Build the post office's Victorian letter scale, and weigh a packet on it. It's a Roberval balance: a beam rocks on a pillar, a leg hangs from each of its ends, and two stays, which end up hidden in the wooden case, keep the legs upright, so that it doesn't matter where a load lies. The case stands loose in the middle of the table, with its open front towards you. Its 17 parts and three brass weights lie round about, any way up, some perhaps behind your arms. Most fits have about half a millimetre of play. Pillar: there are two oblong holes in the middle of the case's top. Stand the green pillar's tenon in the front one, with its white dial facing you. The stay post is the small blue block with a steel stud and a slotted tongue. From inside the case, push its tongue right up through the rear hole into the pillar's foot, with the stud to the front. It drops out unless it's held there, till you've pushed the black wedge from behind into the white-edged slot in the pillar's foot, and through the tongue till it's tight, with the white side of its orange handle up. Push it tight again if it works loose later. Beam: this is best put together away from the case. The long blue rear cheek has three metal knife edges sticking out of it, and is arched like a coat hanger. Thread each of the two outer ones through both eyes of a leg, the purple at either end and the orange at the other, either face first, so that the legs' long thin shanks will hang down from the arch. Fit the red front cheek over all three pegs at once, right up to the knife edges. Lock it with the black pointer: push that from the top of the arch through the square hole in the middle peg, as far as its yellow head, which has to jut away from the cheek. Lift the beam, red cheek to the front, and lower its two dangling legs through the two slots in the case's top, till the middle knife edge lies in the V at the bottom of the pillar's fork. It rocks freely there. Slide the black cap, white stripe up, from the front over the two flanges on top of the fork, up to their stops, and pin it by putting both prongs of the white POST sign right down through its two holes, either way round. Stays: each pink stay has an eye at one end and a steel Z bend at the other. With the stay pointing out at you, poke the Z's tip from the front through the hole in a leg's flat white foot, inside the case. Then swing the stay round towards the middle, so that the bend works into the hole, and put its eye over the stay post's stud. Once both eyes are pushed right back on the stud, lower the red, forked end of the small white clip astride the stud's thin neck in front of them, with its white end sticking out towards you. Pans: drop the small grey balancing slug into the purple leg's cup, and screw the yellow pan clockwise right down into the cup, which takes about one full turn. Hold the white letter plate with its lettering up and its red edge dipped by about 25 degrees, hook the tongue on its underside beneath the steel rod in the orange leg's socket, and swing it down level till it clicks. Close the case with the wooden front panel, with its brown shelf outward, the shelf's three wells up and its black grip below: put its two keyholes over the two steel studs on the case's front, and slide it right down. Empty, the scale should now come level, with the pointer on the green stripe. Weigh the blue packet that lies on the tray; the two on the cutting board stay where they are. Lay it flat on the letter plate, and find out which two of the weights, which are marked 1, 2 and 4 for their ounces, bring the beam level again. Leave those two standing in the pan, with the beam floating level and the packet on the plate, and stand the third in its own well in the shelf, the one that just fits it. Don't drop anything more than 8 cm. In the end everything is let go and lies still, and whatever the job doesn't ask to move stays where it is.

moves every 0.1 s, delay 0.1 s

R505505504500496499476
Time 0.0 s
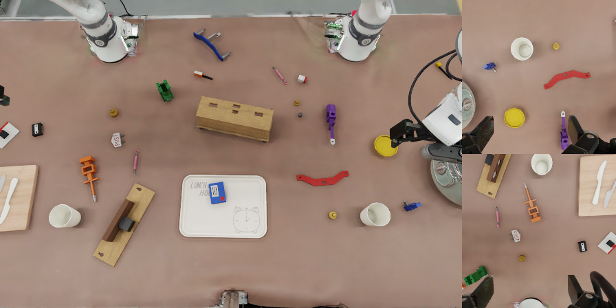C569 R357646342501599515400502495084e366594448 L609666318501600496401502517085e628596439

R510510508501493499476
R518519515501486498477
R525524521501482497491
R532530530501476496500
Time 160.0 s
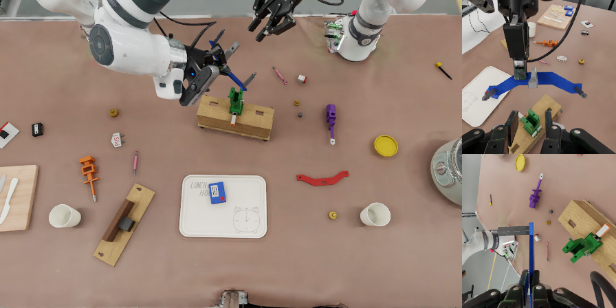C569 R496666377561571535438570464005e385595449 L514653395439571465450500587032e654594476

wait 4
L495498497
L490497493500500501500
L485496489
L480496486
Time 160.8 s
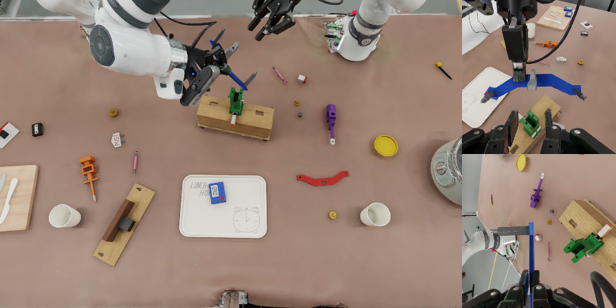C569 R497665377561571535439570464005e385596449 L513652395438570465450500587032e653594476

L477497484500499501500
L477497483
L481499485
L484502487
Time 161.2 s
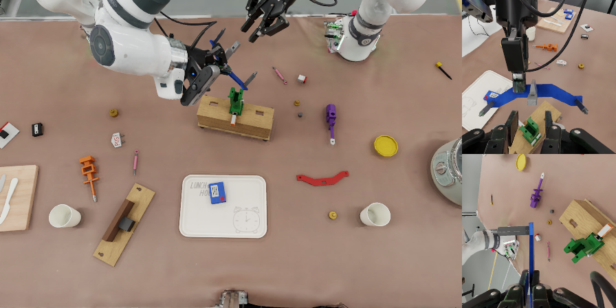C569 R497665378561571535439571464005e385596449 L509650392438570465450499587032e649593474

L487505489
L489507491
L490507491
L490507491
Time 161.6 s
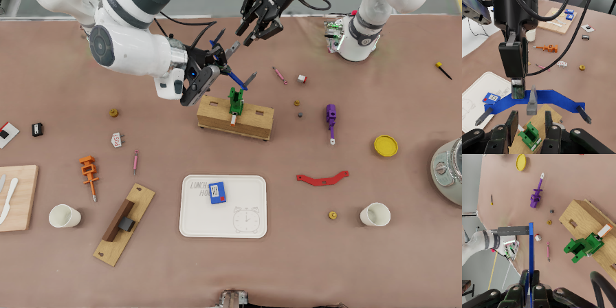C569 R497665377561571535439571464005e385596449 L506652390438571465450499586032e645592472

L490507491
L491506492
L492504493
L494502494
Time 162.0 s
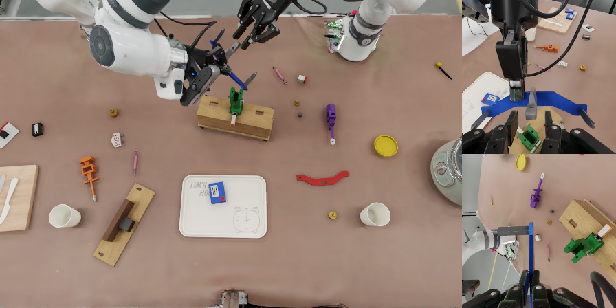C569 R497665377561571535439571464005e385596449 L504654389438571465450499586032e643591470

L496501494
L497500495
L497500495
L497500495
L497500495
L497500495
L497500495
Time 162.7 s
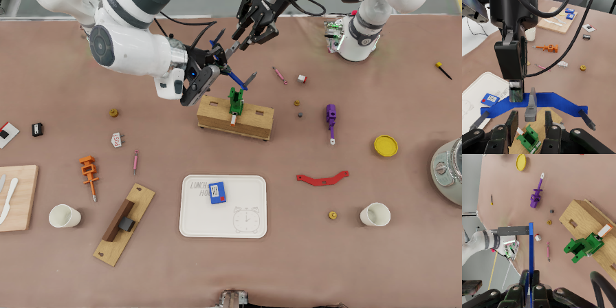C569 R497665377561571535439571464005e385596449 L503654389438571465450499586032e642591470

L497501496
L497501497
L498501498
hold
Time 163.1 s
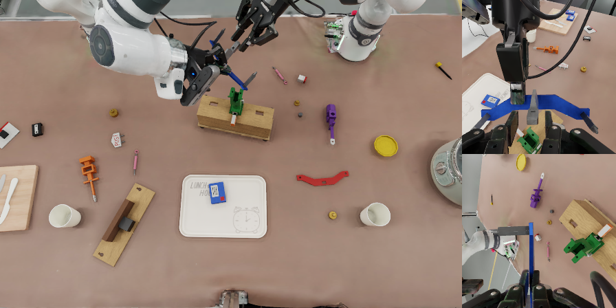C569 R497665377561571535439571464005e385596449 L503654388438570465449499586032e641591469

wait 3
L498502499
L497504499
L496506498
L495507498
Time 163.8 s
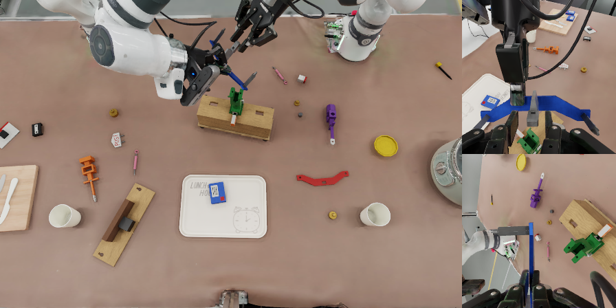C569 R497665377561571535439571464005e385596449 L502654388438570464450499586032e640591469

L496505498
L497503499
L499500499
hold
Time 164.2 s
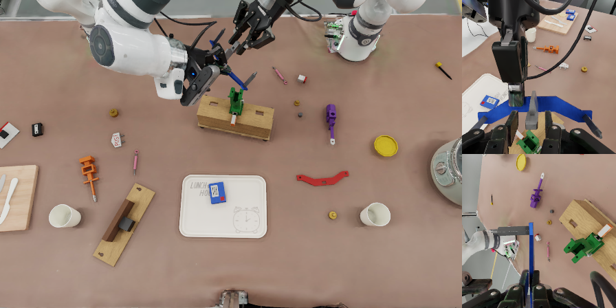C569 R497665377561571535439571464005e385596449 L501656387438570464450499586032e639591468

hold
L500500500500500501468
L500500501500500501468
L500500501500500501469
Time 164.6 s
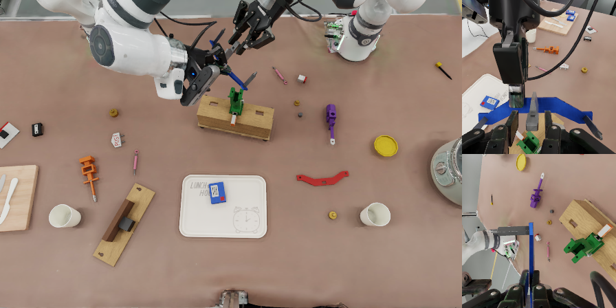C569 R497665377561571535439571464005e385596449 L501656387438570464450499586024e639591468

L501501501500500500484
L501501501500500500485
L501501501500500500485
L501501501500500500486
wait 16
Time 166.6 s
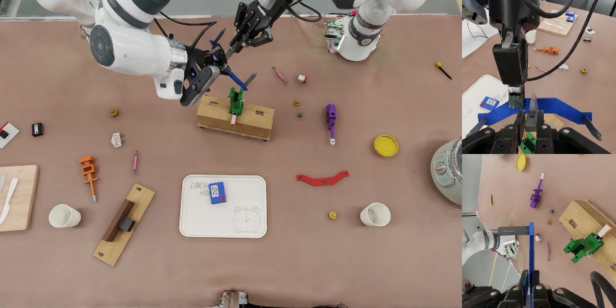C569 R497665377561571535439571465005e385596449 L501656387437569464450499586015e639591468

hold
R500500500500500500514
R500499500500500500512
R500500500500500500512
hold
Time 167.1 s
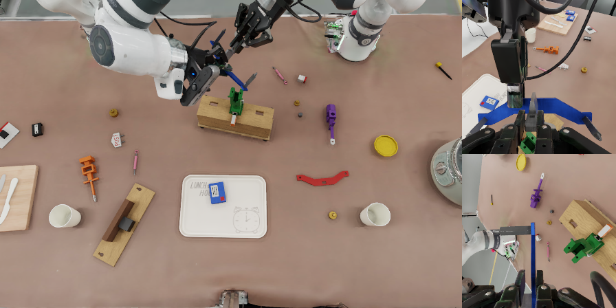C569 R497665377561571535439571464016e385596449 L501657387438570465450499586015e639591468

L499494499
L498492498
L498492498
L498492498
L498492498
L498492498
L498493498
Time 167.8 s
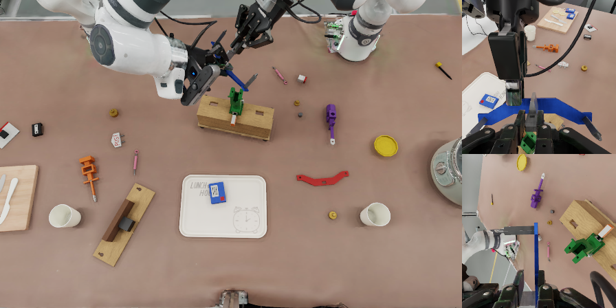C569 R497665378561571535439571464017e386596449 L501657387438570465450499586015e639591468

L499494499
L500497500
hold
hold
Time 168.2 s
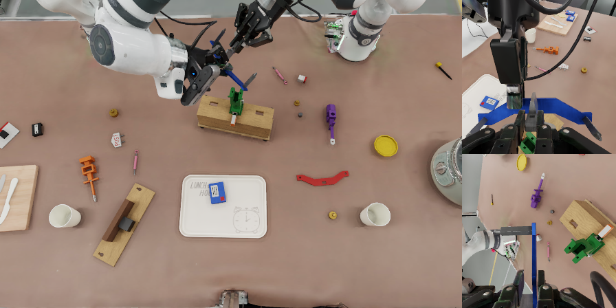C569 R497666377561571535439571465017e385596449 L501656387437569464450499586015e639591468

hold
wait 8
R497496499500500500540
R494492497500500500540
R490487494499500500540
